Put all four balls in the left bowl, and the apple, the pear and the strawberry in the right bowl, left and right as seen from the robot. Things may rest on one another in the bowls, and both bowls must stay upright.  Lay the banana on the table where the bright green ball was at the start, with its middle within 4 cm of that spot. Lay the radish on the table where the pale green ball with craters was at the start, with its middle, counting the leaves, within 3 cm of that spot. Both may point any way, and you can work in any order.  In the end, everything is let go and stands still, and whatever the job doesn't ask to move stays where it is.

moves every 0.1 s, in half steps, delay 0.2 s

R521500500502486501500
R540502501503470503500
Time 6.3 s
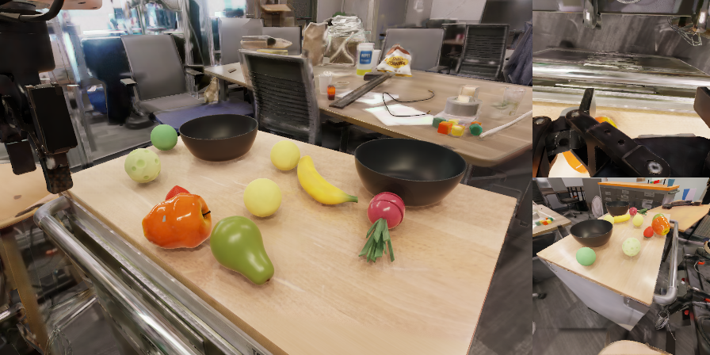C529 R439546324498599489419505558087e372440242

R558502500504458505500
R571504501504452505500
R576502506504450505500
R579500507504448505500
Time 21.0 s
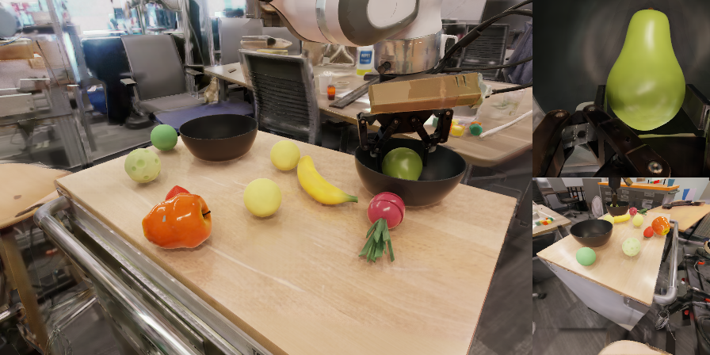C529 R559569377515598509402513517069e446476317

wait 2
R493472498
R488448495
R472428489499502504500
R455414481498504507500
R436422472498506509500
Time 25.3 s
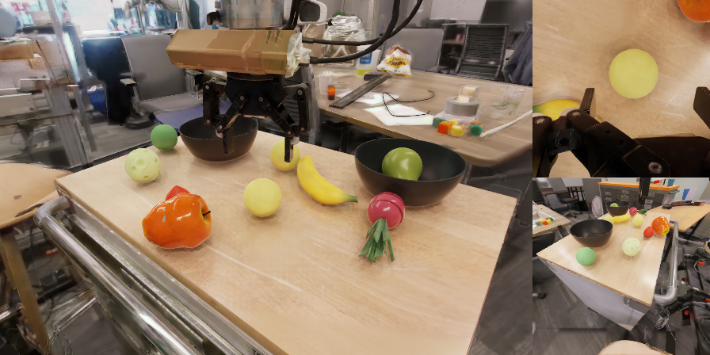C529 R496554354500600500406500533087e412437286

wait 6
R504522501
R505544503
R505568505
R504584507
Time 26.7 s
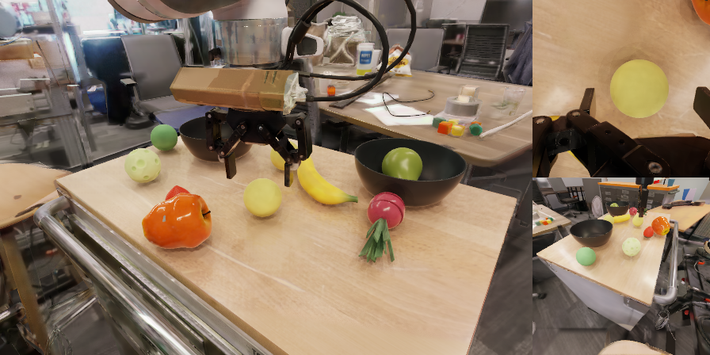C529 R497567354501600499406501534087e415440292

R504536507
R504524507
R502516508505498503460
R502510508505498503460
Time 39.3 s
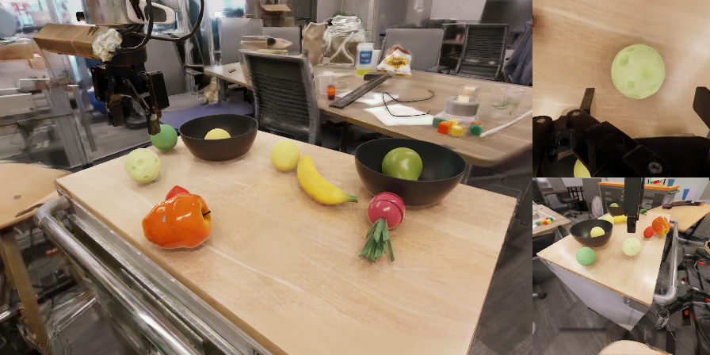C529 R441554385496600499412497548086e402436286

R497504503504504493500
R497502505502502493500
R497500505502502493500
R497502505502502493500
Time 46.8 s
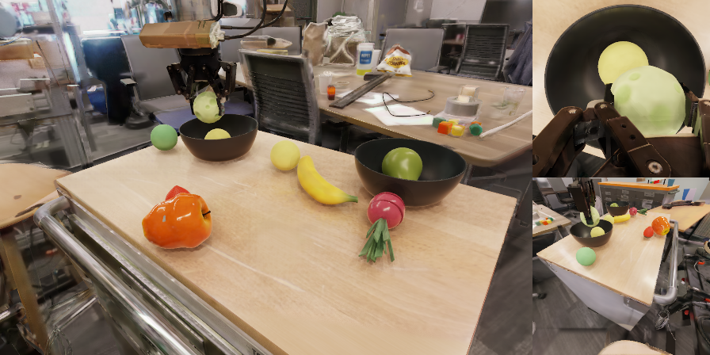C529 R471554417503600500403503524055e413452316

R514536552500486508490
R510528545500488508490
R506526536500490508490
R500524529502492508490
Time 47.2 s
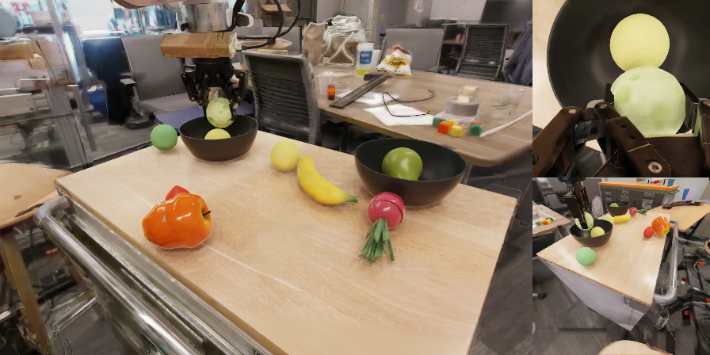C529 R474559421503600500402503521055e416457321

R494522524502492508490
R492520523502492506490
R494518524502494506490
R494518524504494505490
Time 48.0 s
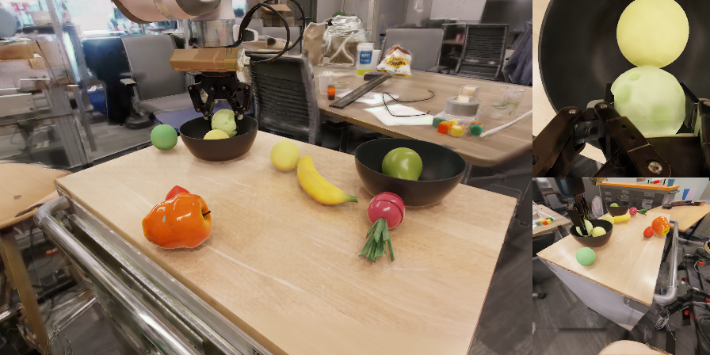C529 R476566423502600498402502518055e418462325

R496502522505496505515
R494502522505496505509
R494502522505496505500
R495502520504496505500
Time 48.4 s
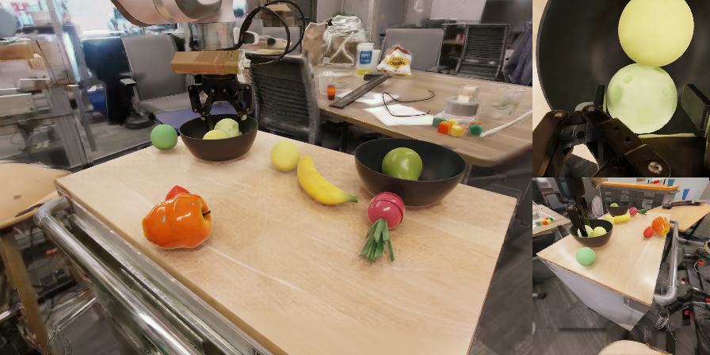C529 R476567423502600499402502518070e419463325

R497504513
R500504506
hold
hold
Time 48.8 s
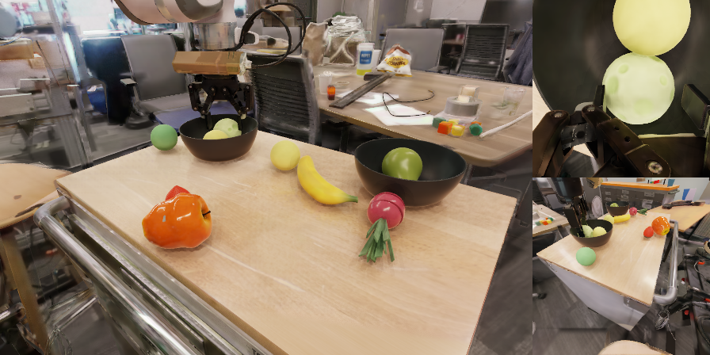C529 R475567426500600501401500516070e419464326

R499498496
R499496496
R498496494
R498498494
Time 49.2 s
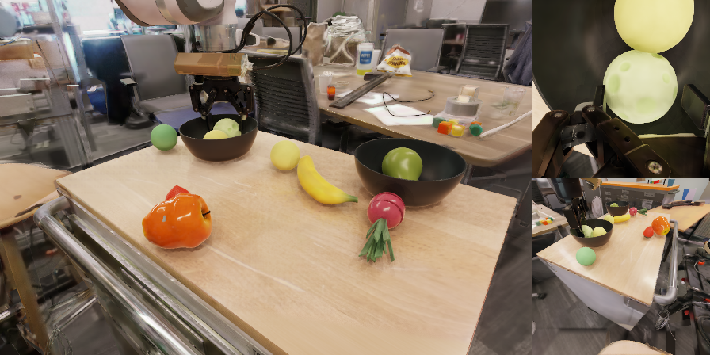C529 R475567426500600501401499516070e419464327

R497498497
R497498497
hold
hold
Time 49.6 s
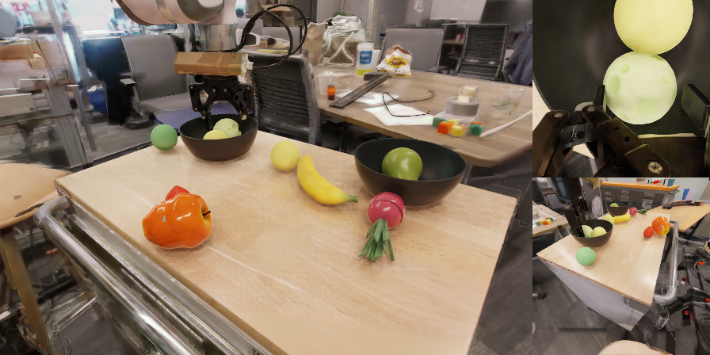C529 R475567426499600500401499516070e419464326

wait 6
R495474497499494498500
R491450498499486498500
R472438495499472498500
R455436494499458498500
R439454490499450496500
R429474484498446494500
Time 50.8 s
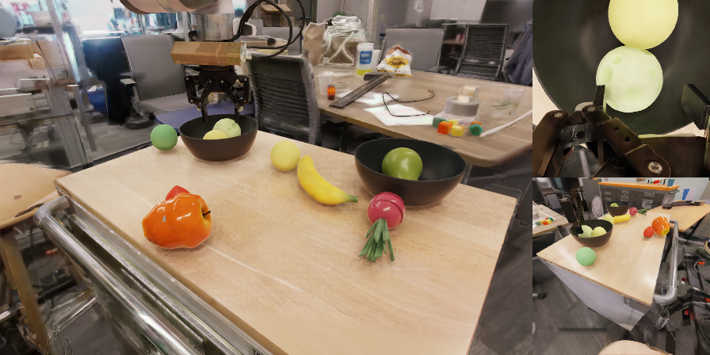C529 R471560427498600501400498505070e418461324

R423492478496444495509
R421500476498442494509
R423502478498442492513
R428502481500446492505
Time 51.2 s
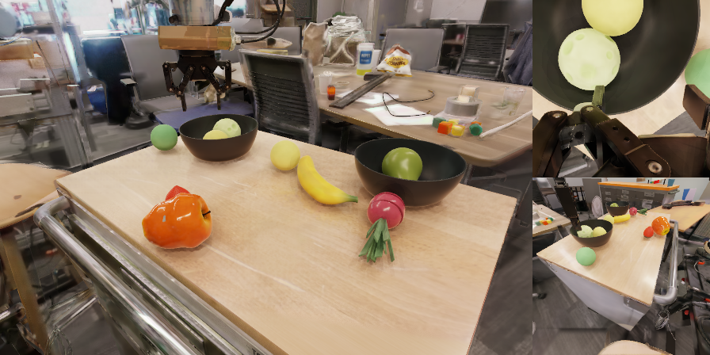C529 R459556427496600500403496478080e415457321

R452502482502460491500
R460502484502464493500
R467502486502466493500
R470504488502468493500
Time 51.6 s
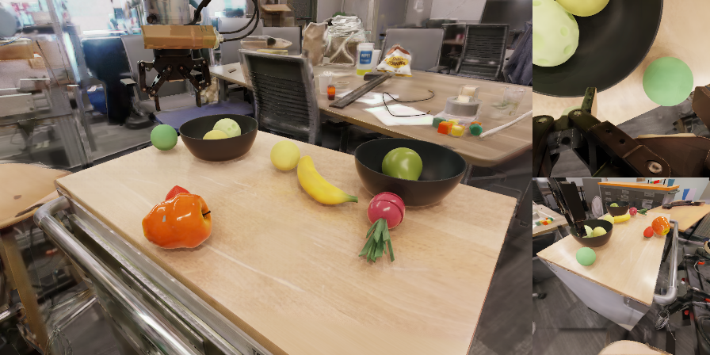C529 R448555426496600499410496456085e412454319

R473504491504472491500
R485504492504480491500
R490504493504484491500
R492504492502486493500
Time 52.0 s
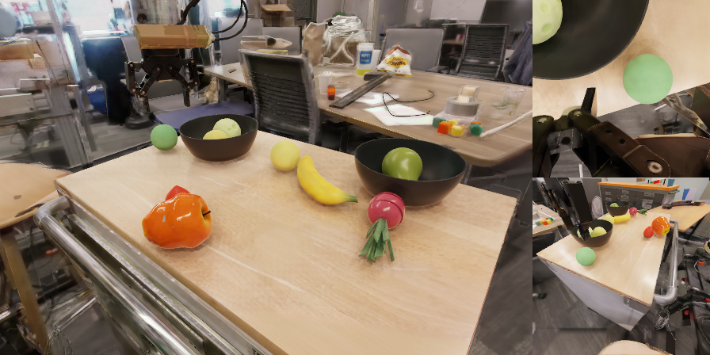C529 R443555425496600499417496445085e411452317

R490504493502484493500
R488504495502484493500
R488504495502484493500
R490504494504486491500
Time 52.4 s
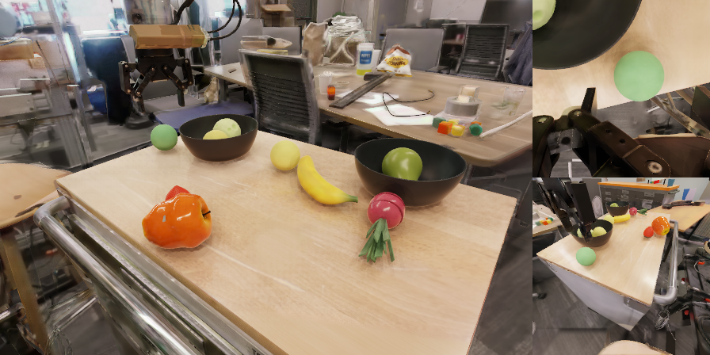C529 R440555425496600499421496439085e410451316

R496504495504490491500
R501504496504494491500
R505504496502496493500
R507504496502496493500
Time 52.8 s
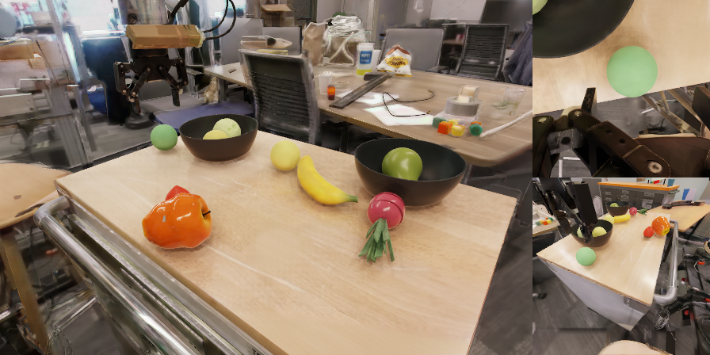C529 R438555424497600499423497436085e409451316

R507504496502496493500
R507504496502496493500
R505504496502498493500
R503502497
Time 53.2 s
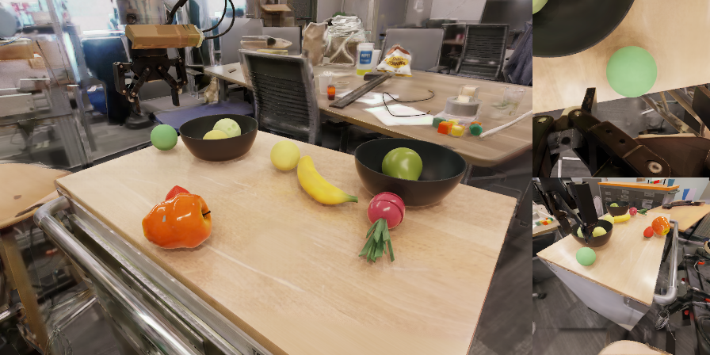C529 R439555424498600499424498435085e409450315

hold
hold
hold
hold
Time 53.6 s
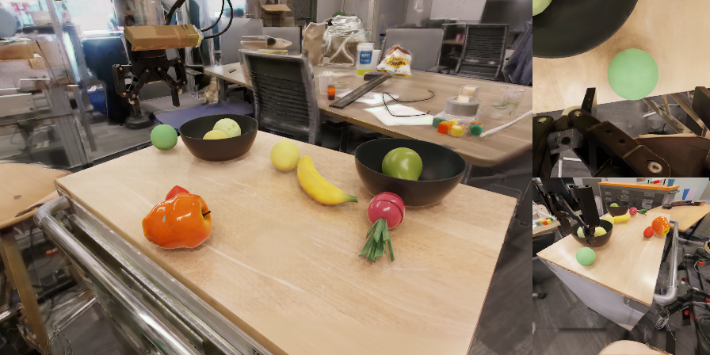C529 R439555424500600500425500434085e409450315

hold
hold
hold
hold
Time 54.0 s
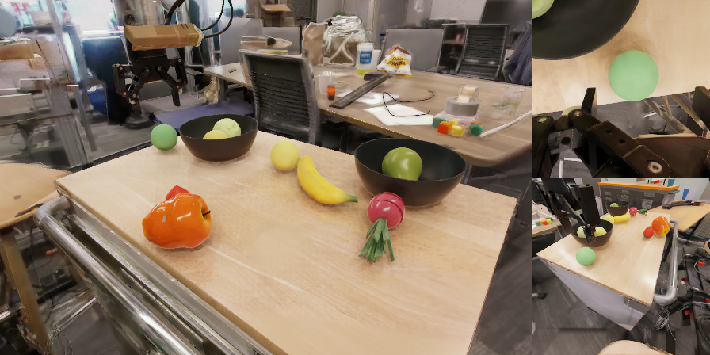C529 R439555424500600500425500434085e408449315

R500522506
R500544508
R500566508
R501582510
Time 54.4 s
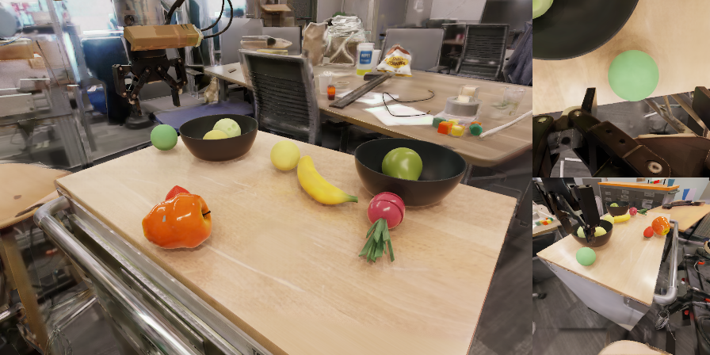C529 R439556424500600500424500435085e409450315

R503586510
R503582510
R503564510
R503550510
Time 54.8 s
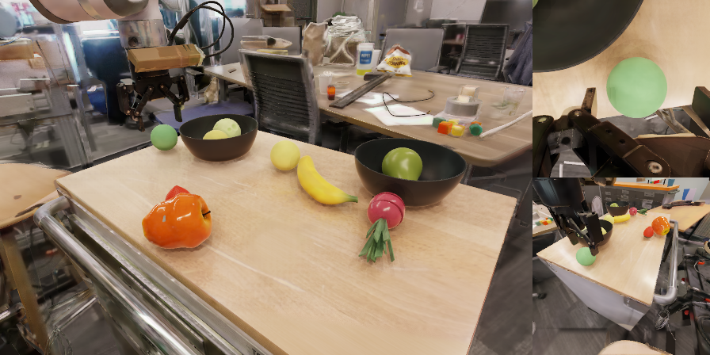C529 R439567424500600500424500435085e409452318

R505534509
R504524507
R504516507501500502460
R504512507501500502460
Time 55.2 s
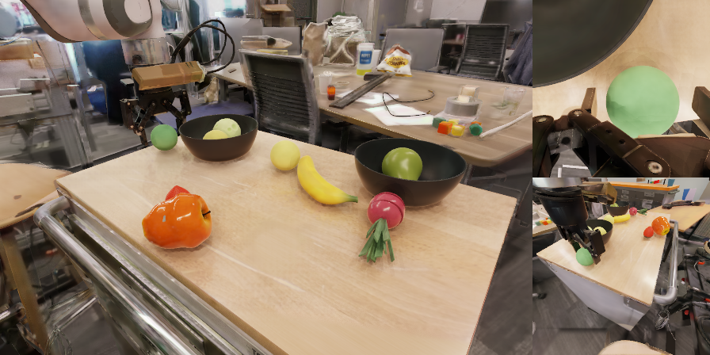C529 R439573424500600500424500435085e410455320

R504510505501500502460
R504510505501500502460
R504510505501500502460
R504510505501500502460
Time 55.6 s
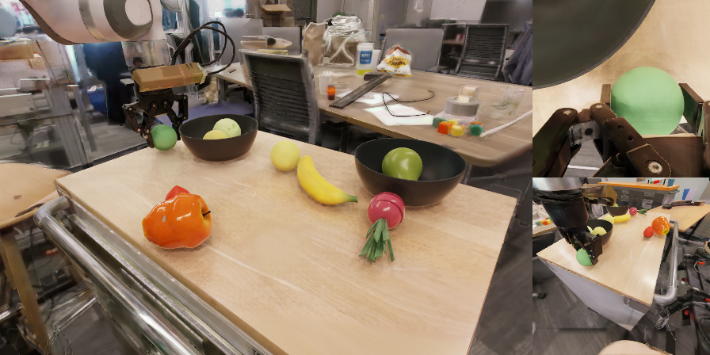C529 R439573424500600500424500435051e410455321

R504508505501500502460
R504508505501500502460
R504508505
R502508506
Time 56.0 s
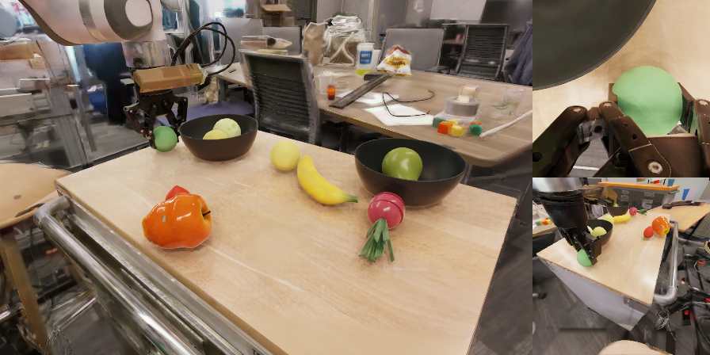C529 R439574424500600500424500435050e410455321

R502508506
R502508506
R502482506
R502458506
R507430502498488501490
R505404496498474501490
R500414492496476501490
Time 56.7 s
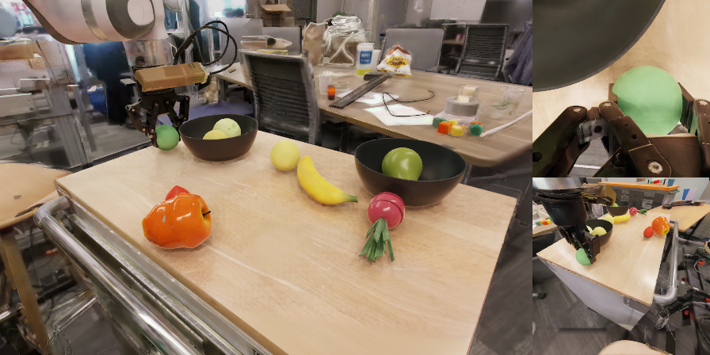C529 R441572426500600501424501435050e411455320

R494432485496484501490
R491454482496490501490
R486470481496494501490
R487476483496494501490
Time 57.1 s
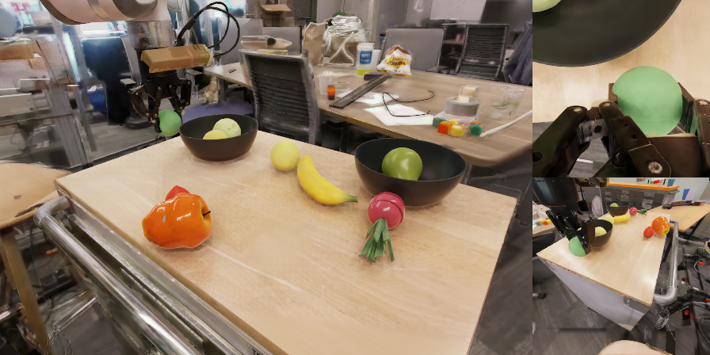C529 R442564427500600502430501429050e411454319

R487476483496494501490
R489476484
R494480487
R497488490
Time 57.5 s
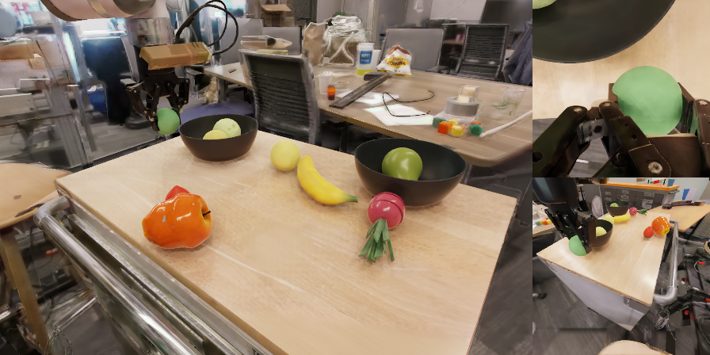C529 R441563426499600500431500427050e411453318

R500498492
R500504494
R499506496
R500504500
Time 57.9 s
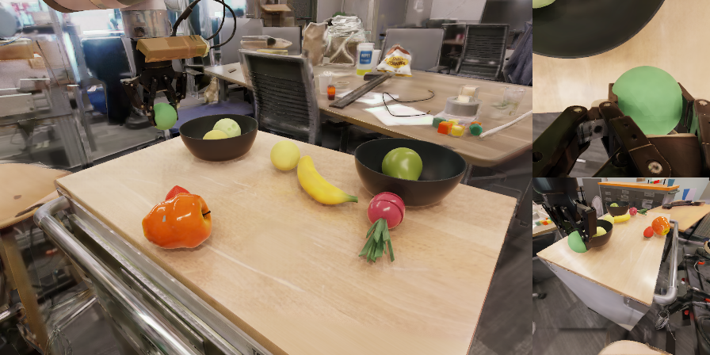C529 R441560425499600500432499427050e410452317

hold
R501500504
R501500504
R501500504
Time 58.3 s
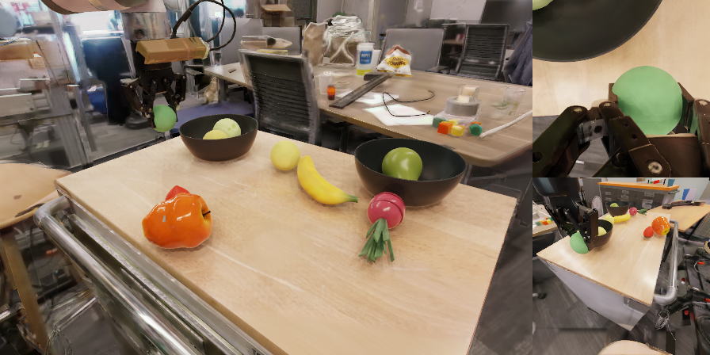C529 R440561424499600500432499427050e410452317

R501500504
R501500504
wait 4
R508478498500492500490
R515456496499482498490
R537446490500468500490
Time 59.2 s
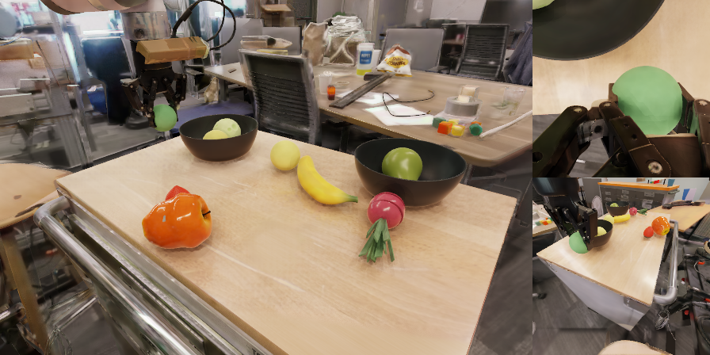C529 R441561425500600500432500426050e411451316

R553442483498458501490
R570452476496452501490
R578462476496448501490
R577488479494448502490
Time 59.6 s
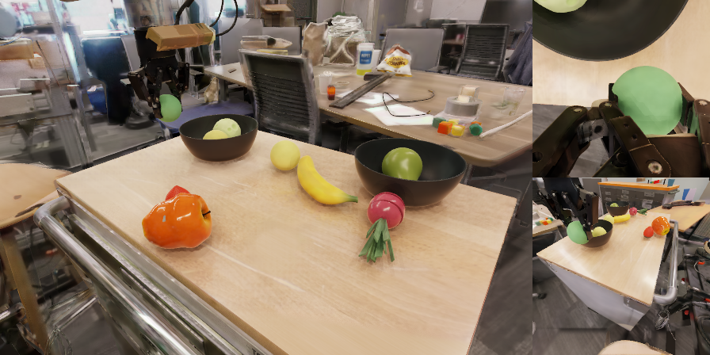C529 R447553423501600502447502415050e412450314

R572508482494448502490
R547514491495462504490
R529530498495468504490
R518542505497474503490
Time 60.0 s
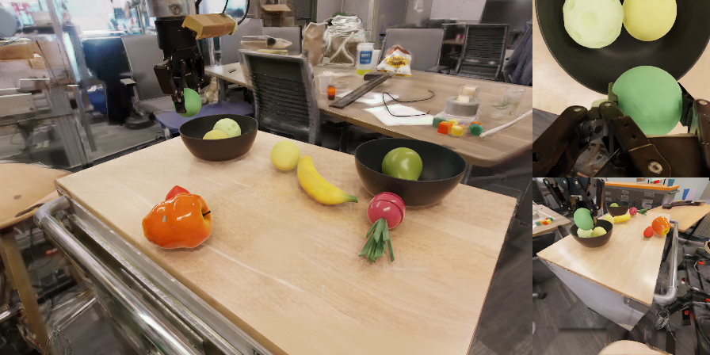C529 R459552418501600501469501405050e415449312

R513548509497476503490
R512544513499480502490
R510540514501488502490
R508534514501492502490
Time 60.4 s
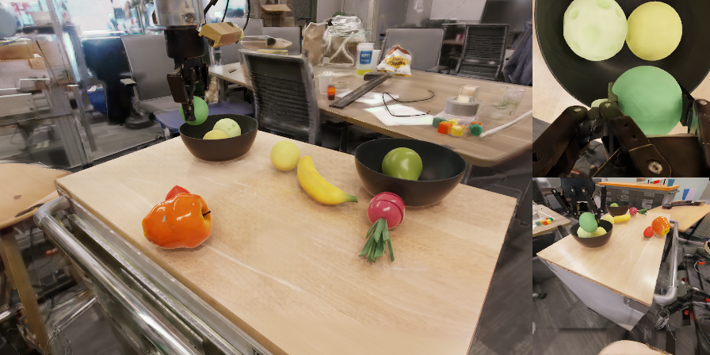C529 R461557417500600499480500402050e417451313

R506530513
R505528511
R505526509
R505526509
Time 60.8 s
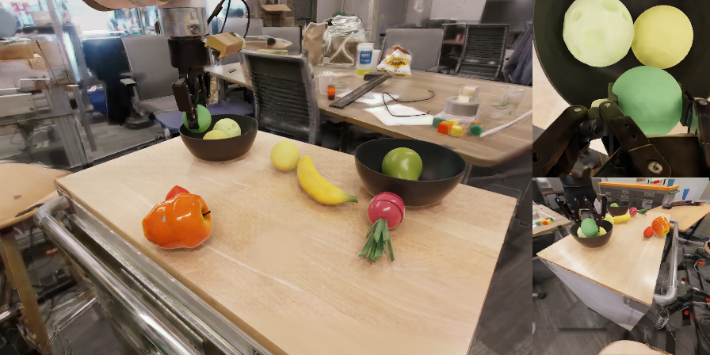C529 R461561418500600500483500401050e418452314

R505528509
R503524510
R502518508500498500516
R502514508500498500516
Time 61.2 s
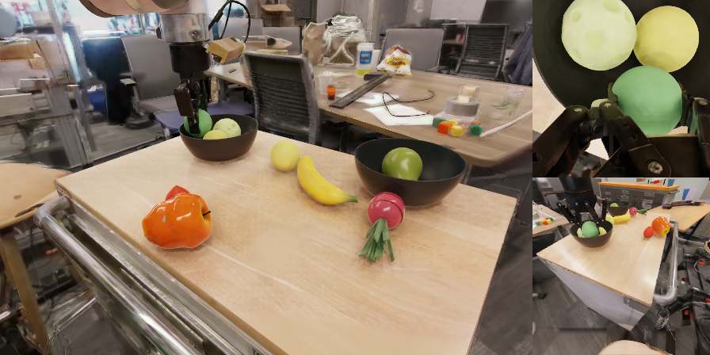C529 R462563418500600500483500401050e418453315

R502510508500500500516
R502510508501500502510
R502510508
R502508508
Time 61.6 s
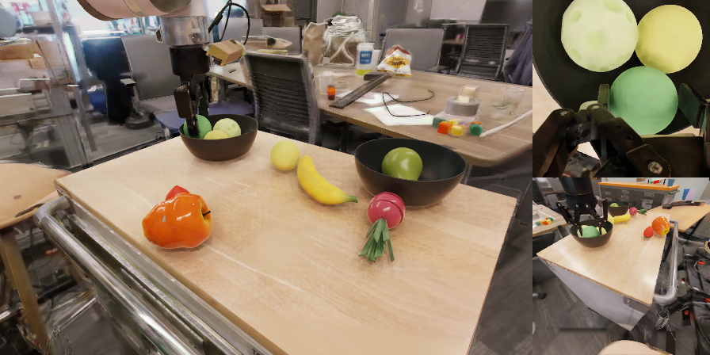C529 R462564418500600500484500401066e418453315

R502506508
R502502508
R502500508
R502498506
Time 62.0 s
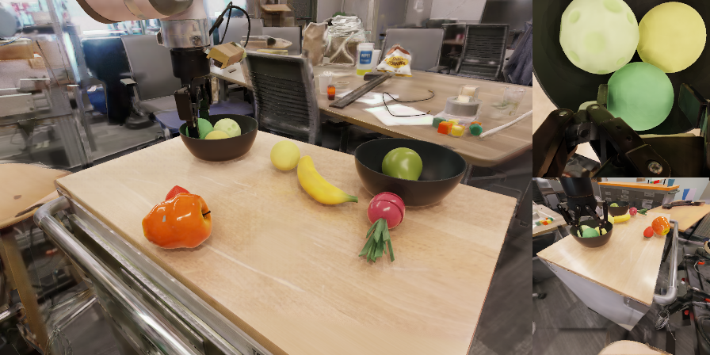C529 R462565418500600500483500401066e419454316

R501498504
hold
hold
R496500499
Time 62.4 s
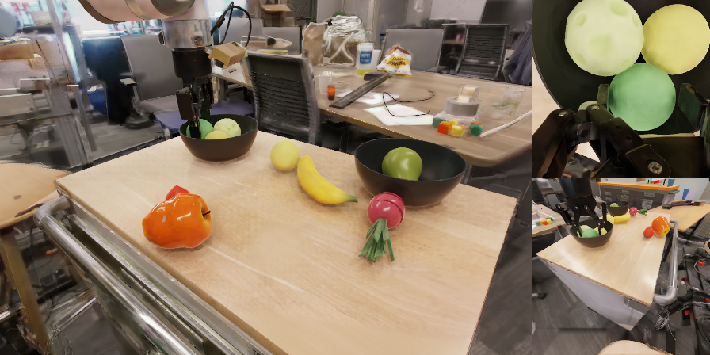C529 R462565419500600500484500401066e419454316

R496500499
R495500497
R497500497
hold
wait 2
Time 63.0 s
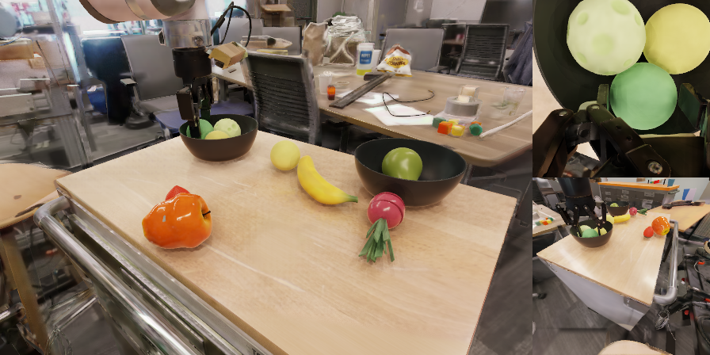C529 R462565419500600500484500401066e419454316

hold
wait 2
R503474497
R505448496
R523432487500504500500
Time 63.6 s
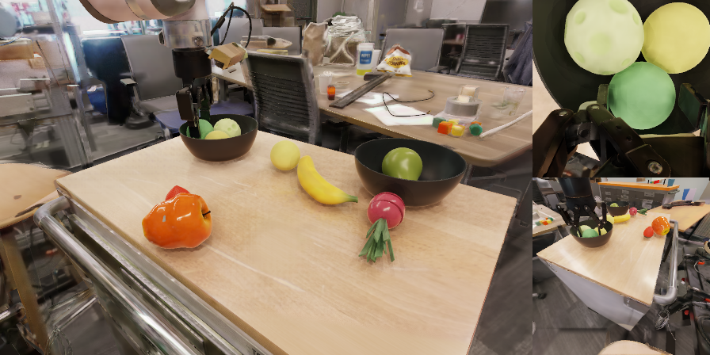C529 R462565419499600500484500401066e419454316

R537424477499506498500
R556440464499508498500
R569458456500508500500
R576480452500508500505
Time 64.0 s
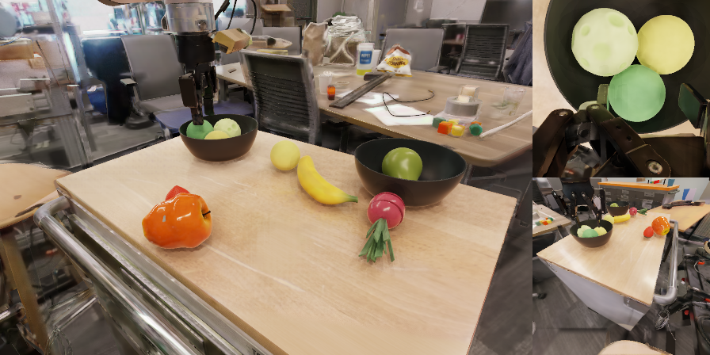C529 R466557418499600499482499402066e419453314

R580494451500510500505
R578500451499510498510
R576500454499508498506
R575502456499508498510
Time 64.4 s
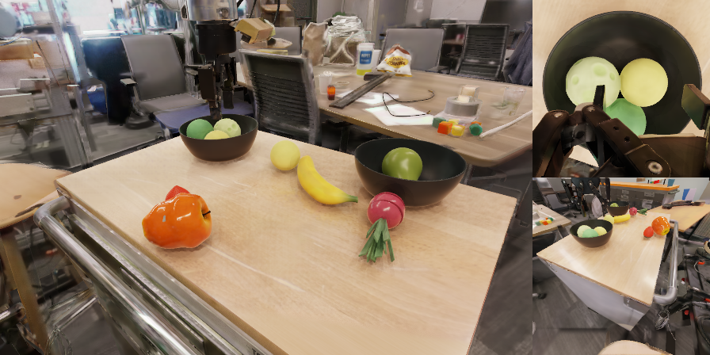C529 R479554410499600500477499403072e422452311

R576502458500508500505
R578504460502508499509
R575504465502508499505
R558504476499506498500
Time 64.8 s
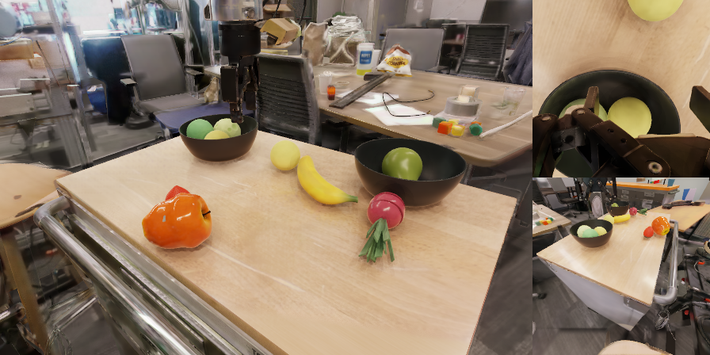C529 R491554403499600500473499404082e425452309

R549506482499506498500
R542506486
R540506487500504500500
R538504487
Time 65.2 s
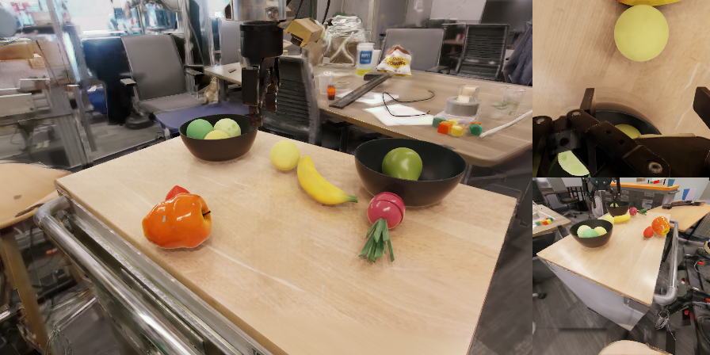C529 R499554398500600500470500405087e428453308

R531502491
R527502493499504498500
R523502494
R521502494
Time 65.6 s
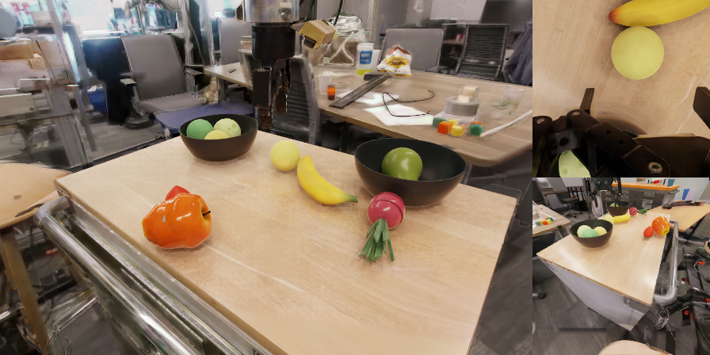C529 R503555396499600500469500405087e430454308

R523502494
R525504493
R521504494
R515502496
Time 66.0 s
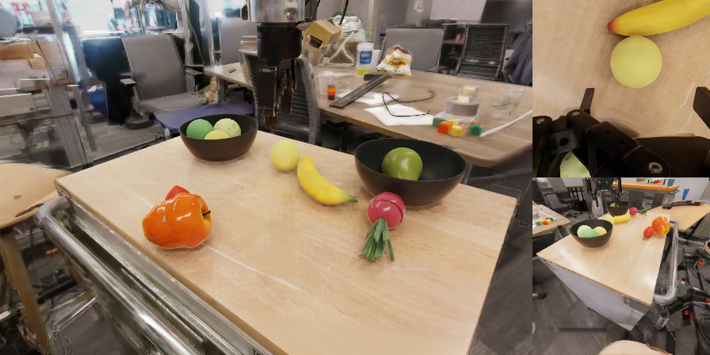C529 R506555395499600500468500405087e430454308

R510502499
R506502500
R506500500
R506502500
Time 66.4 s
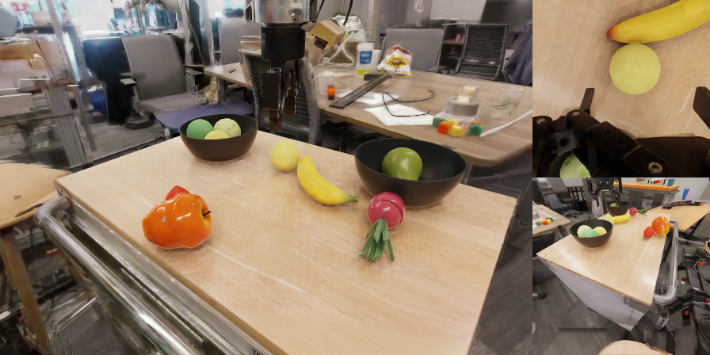C529 R507555395500600500468500405087e431454308

R506502500
R504502501
hold
hold
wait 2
